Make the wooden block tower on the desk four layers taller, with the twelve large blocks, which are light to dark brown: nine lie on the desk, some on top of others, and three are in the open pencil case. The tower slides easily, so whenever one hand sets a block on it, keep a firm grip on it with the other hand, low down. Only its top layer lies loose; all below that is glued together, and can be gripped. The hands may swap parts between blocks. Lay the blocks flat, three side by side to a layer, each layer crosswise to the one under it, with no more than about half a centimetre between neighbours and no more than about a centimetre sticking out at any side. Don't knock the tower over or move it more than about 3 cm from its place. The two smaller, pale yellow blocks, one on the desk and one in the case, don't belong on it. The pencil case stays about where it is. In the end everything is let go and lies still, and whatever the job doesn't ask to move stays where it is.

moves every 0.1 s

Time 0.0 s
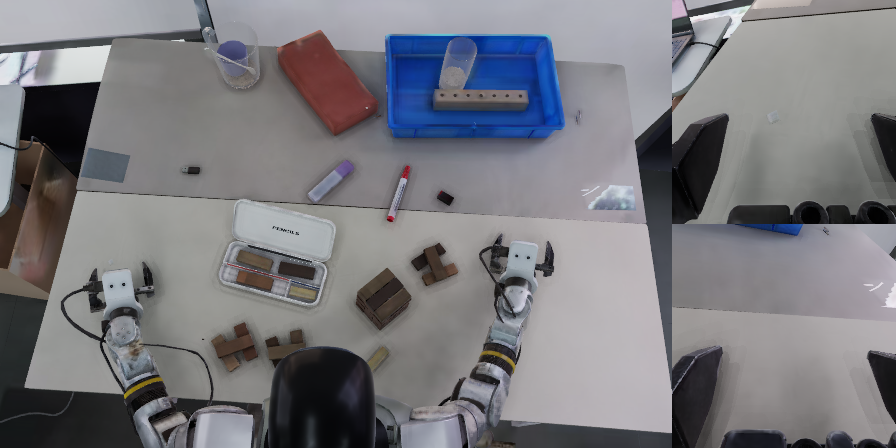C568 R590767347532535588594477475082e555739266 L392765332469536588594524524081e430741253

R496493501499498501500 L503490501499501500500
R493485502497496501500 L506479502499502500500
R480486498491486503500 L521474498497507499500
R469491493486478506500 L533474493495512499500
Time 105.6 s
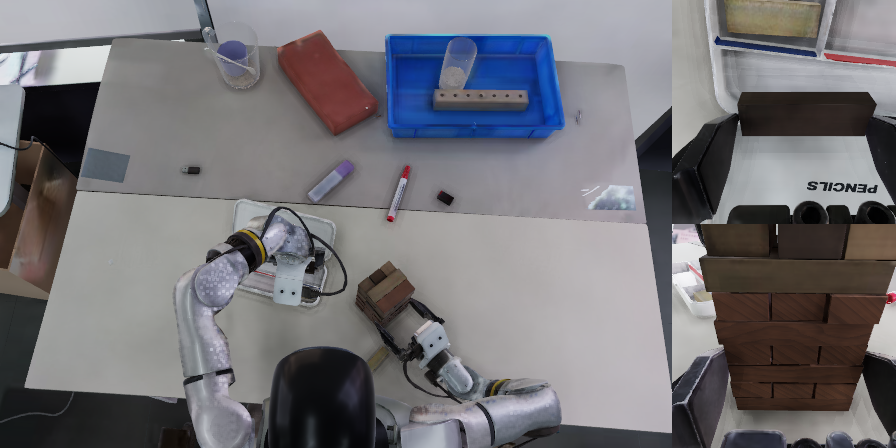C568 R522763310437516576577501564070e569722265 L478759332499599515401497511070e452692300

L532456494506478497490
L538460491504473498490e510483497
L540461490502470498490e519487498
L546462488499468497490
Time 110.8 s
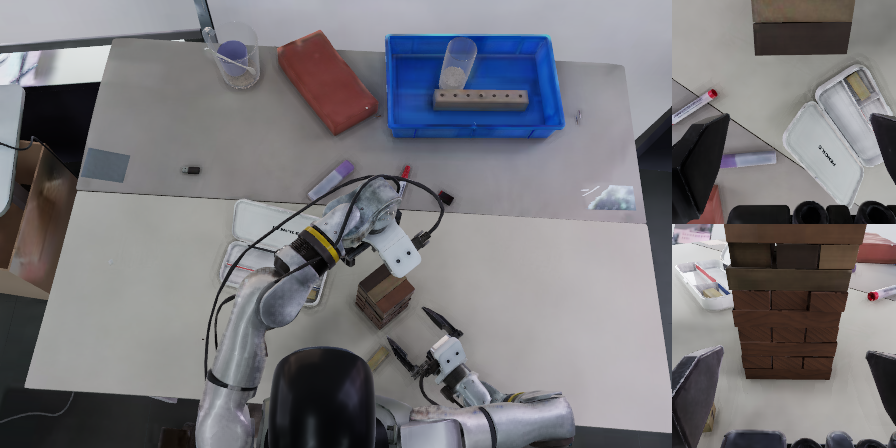C568 R528760303437516576577500563080e572717261 L510723326500600499422499437080e477681294

R504497492
R500500497
R501501497
R501502497
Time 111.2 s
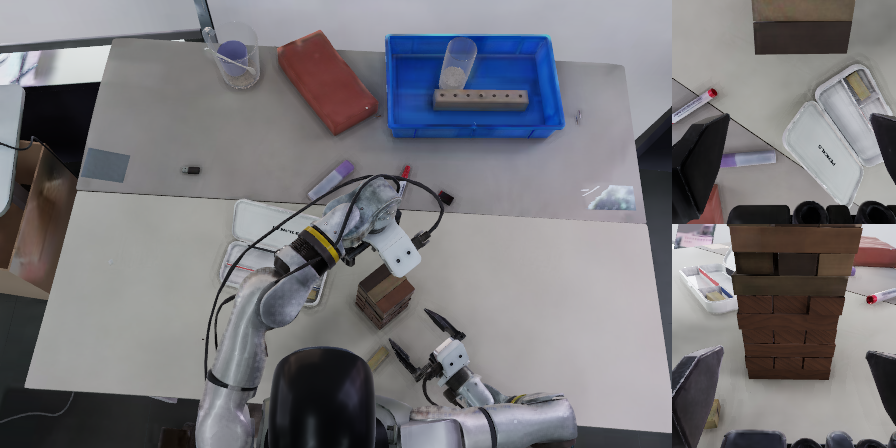C568 R529758302437515576577501564080e573717260 L510723326500600499422499437080e477681294

R501502497
R501501498
hold
hold
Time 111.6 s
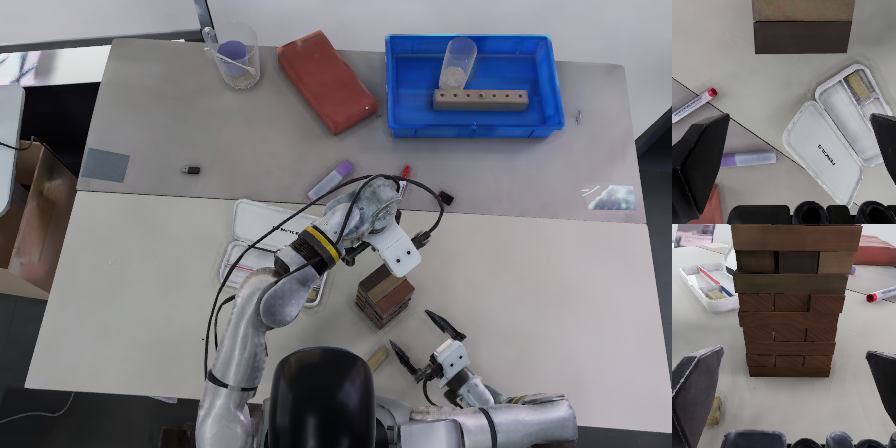C568 R529758301437516576577501564080e573716260 L509723326500600499422499437080e477681294

hold
hold
hold
hold
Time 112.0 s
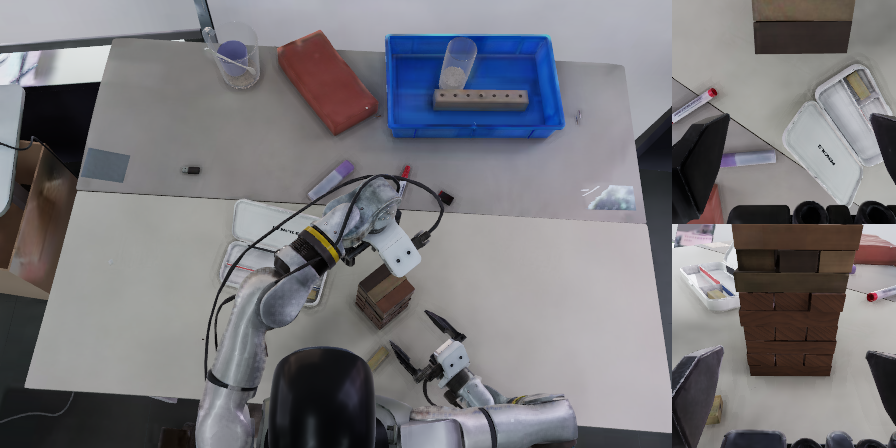C568 R529759301437516576577501564080e573716260 L510723326500600499422499437080e477681294

hold
hold
hold
hold
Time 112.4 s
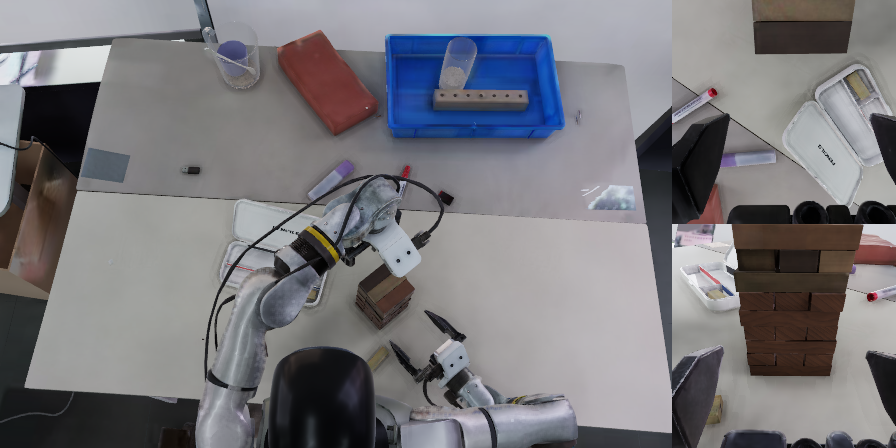C568 R529759301437516576577501564080e573716260 L510723326500600499422499437080e477681294

hold
hold
hold
hold
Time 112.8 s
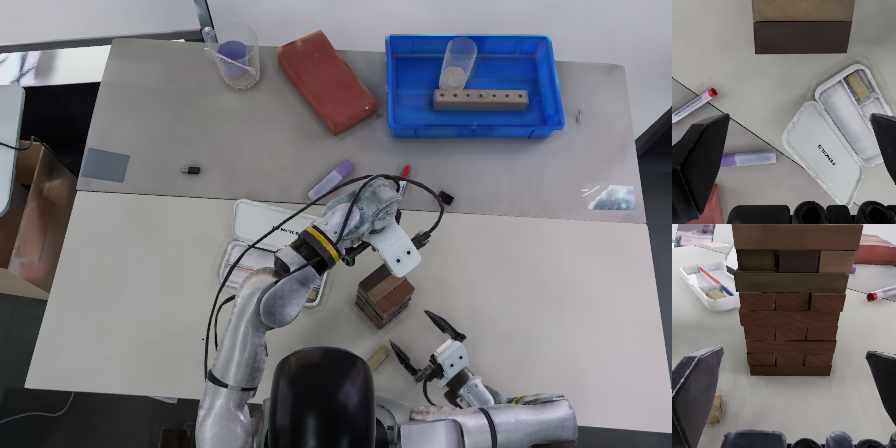C568 R529759301437516576577501564080e573716260 L510723326500600499422499437080e477681294

done
